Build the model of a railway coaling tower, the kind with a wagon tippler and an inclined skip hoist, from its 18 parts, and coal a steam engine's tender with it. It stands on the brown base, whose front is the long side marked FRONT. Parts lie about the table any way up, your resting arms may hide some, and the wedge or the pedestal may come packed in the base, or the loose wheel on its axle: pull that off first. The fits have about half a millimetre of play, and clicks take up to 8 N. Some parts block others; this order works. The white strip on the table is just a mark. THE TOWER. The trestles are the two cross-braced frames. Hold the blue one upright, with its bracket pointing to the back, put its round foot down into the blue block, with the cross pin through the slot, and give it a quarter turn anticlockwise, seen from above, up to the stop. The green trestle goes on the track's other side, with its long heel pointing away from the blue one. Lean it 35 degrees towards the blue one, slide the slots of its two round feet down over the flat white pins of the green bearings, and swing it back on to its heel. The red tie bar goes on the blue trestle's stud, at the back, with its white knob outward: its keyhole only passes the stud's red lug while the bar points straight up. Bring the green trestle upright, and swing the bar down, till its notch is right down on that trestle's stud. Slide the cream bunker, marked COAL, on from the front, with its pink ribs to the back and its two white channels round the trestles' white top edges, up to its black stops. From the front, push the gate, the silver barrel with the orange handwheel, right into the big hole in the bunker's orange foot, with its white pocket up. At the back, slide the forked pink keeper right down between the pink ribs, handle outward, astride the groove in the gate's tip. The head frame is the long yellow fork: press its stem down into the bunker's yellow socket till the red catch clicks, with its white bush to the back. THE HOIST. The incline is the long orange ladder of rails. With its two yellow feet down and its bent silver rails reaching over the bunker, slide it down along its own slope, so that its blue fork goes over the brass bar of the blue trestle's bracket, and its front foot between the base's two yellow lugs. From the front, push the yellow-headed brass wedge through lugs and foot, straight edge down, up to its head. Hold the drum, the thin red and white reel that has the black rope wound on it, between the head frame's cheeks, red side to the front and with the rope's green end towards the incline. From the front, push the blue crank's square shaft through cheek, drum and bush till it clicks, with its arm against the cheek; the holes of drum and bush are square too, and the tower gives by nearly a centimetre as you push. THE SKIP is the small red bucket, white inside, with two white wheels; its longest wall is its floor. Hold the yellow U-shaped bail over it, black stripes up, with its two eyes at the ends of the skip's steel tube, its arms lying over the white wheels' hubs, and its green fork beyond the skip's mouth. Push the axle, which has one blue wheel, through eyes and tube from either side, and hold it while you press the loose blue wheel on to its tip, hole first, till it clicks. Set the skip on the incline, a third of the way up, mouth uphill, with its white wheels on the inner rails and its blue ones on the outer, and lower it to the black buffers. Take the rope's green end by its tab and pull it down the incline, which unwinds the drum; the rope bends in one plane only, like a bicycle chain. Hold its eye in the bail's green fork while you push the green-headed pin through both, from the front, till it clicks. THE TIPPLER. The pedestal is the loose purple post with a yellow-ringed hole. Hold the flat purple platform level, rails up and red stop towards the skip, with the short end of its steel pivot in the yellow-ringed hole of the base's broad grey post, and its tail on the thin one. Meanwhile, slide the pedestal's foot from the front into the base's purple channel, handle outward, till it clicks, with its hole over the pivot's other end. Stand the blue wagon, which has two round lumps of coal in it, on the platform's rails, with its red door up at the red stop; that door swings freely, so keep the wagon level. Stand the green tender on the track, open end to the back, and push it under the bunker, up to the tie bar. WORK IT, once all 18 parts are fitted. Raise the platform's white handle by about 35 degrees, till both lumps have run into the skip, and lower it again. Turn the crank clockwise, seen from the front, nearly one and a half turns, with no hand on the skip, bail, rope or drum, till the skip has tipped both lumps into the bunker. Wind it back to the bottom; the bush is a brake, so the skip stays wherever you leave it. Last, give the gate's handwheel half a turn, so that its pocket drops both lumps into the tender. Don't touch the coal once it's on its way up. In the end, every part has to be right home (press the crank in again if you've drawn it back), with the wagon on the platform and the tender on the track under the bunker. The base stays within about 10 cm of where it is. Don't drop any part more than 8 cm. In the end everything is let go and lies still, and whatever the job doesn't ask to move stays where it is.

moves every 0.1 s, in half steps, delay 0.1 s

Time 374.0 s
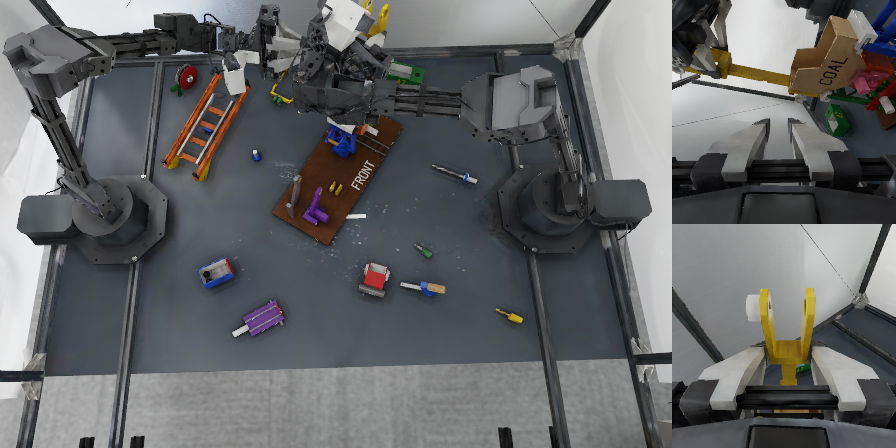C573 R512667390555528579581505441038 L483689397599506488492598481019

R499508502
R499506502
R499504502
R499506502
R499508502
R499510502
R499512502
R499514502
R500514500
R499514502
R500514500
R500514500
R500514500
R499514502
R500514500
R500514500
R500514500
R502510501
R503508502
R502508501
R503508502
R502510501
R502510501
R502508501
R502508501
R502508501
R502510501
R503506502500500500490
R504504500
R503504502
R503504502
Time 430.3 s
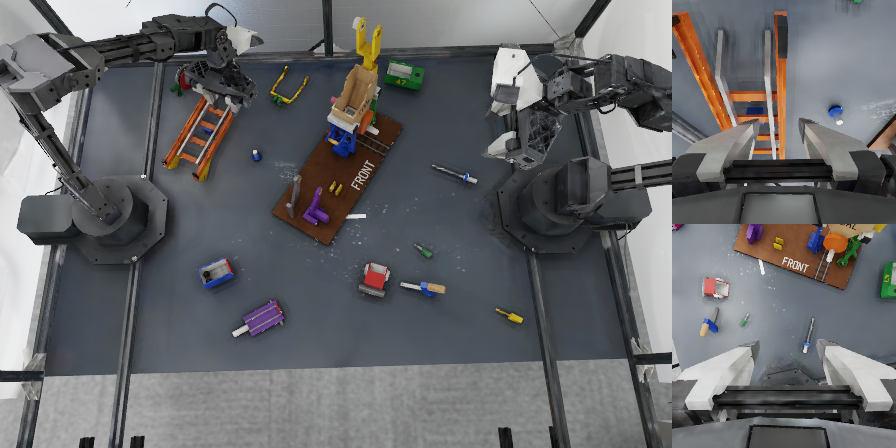C573 R557672338452587509518500598062 L430727383490597479591500458043

L493530496499500502500
L492530498
L495526497
L497520498
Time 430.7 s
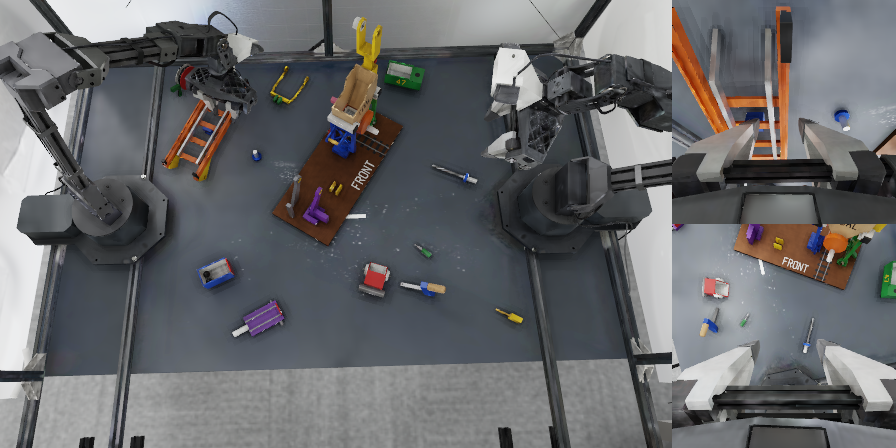C573 R557672338452587509518500598062 L429732382489597478591501458043

L498516499
L498516499
L498516499
L498516499
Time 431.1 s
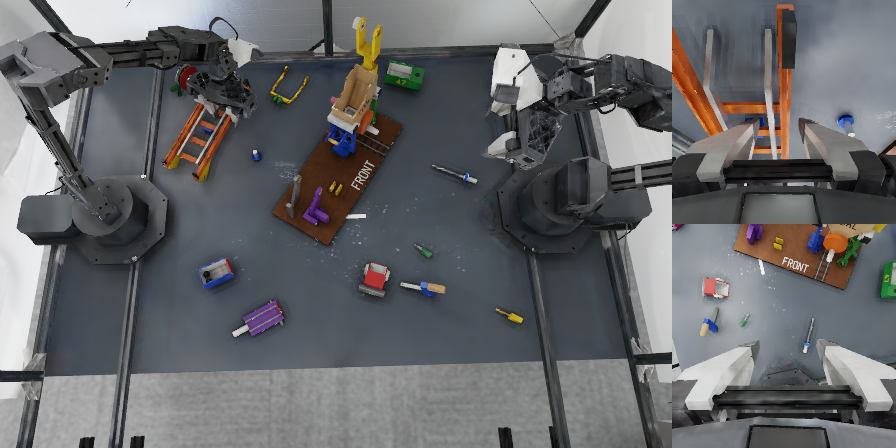C573 R557672338452587509518500598062 L429735381489597478591501458043

L499516497
L498510499
L498504499
hold
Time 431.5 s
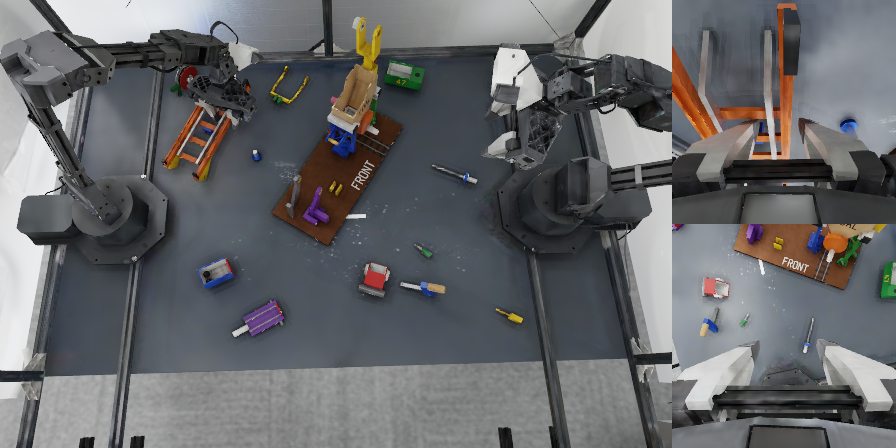C573 R557672338452587509518500598062 L428737381489597478591501458043

hold
L502500501500500500460
L502500501500500500460
L502500501498500499471
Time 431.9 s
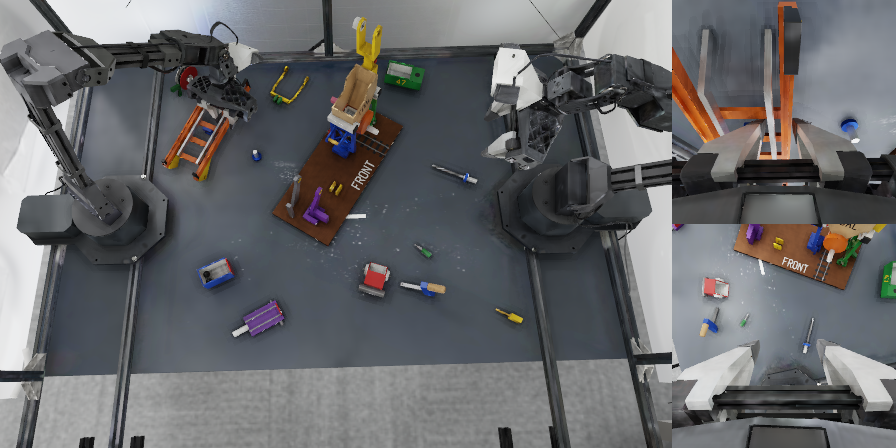C573 R557672338451587509518500598062 L428737381489597478591501458022

L501498503501500498479
L502500501501500498479
L502500501500500500479
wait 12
R484508521507506504500
R464514540511512509500
R452522558516516509500
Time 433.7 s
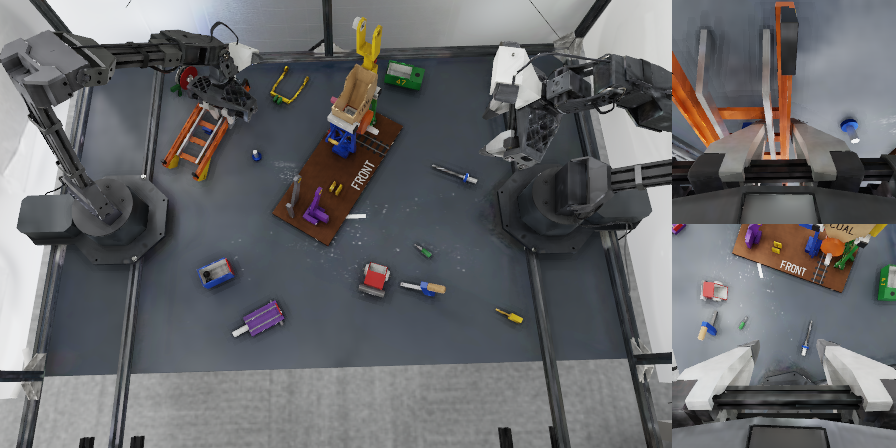C573 R554671341449585513519497598062 L428737381488597478591501458022

R450528566518518508500
R450530568518520508500
R469522547513514505500
R469524547515510506500 L499482502
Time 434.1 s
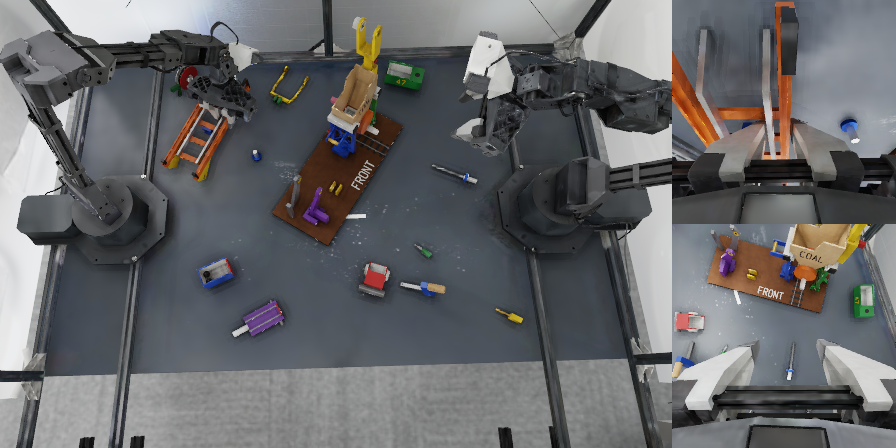C573 R546674350446581525528490595062 L428737381488597478591501458022

R464526556518510508500 L499466502
R457530565520512509500 L500452500
R474522547515508506500 L503460504
R473524540515504506500 L508444507506500497490
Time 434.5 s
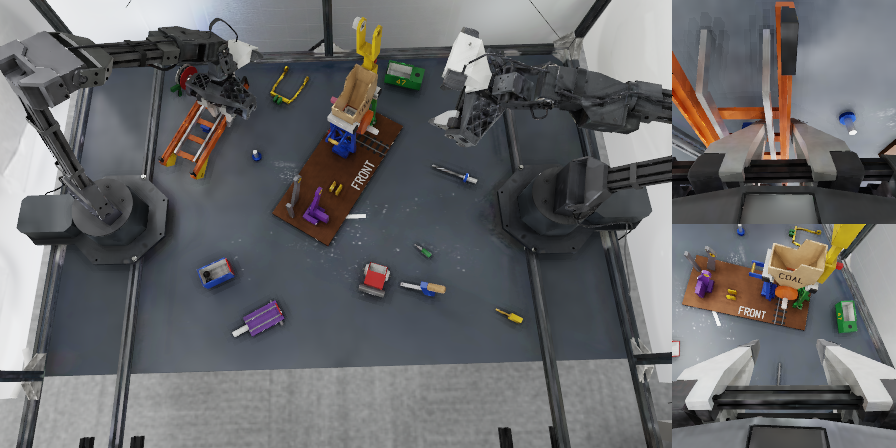C573 R538678359444574536534481592062 L428733381488596477591501458022

R466528545517502507500 L516426509510500499490
R459530553519502511500 L520410509512502500490
R479522538514502508500 L518436505509502500490
R478526531512496507500 L536450506518504501490
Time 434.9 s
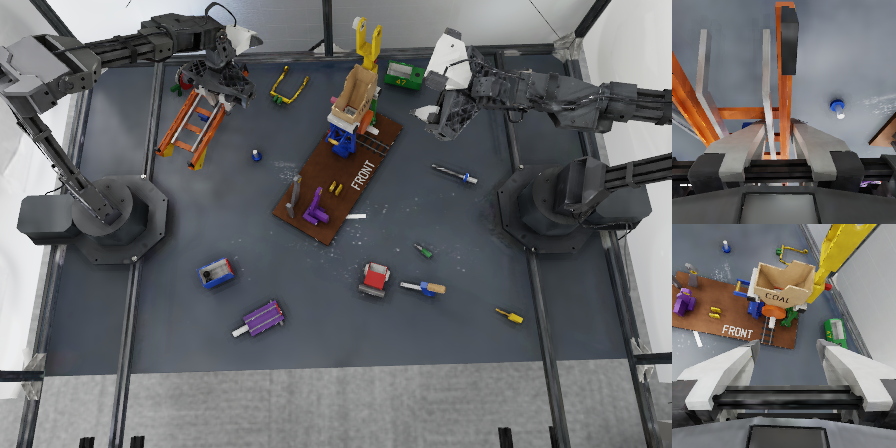C573 R531682366440567543536474590062 L430722382487597480590503457022

R468534533514492508500 L556454511527506501490
R466536536514492508500 L568452510530510500490
R467540525511490509500 L572450506531510497490
R470544517509486508500 L573450504532508495490
